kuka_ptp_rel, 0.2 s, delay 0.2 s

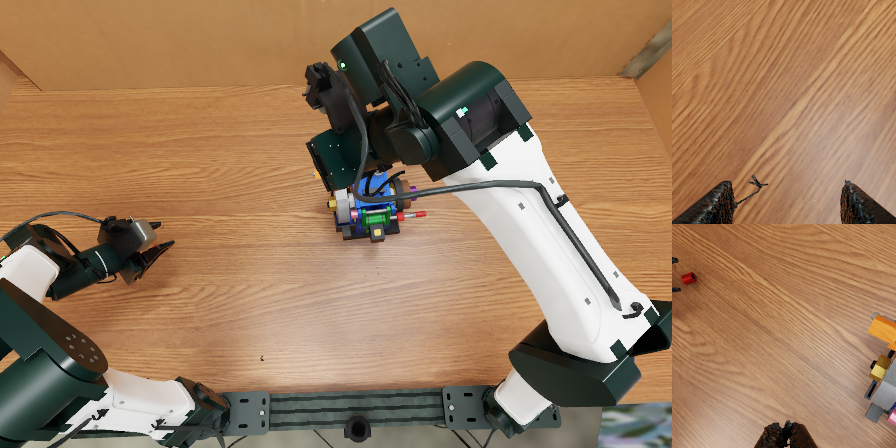R joints 37 108 127 -77 -15 9, 328 48 337, 27 51 -82, 58 -76 -29, 0. L joints 44 105 58 -44 58 105, 314 360 102, 60 -61 -53, -79 -58 -22, 38. Camera 62 39 785, 37 -2 -93, -3 -100 1

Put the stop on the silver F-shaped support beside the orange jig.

L: PTP_REL {A1 3.69, A2 3.65, A3 1.77, A4 -1.74, A5 0.16, A6 1.44}
L: GRIP(39.4)
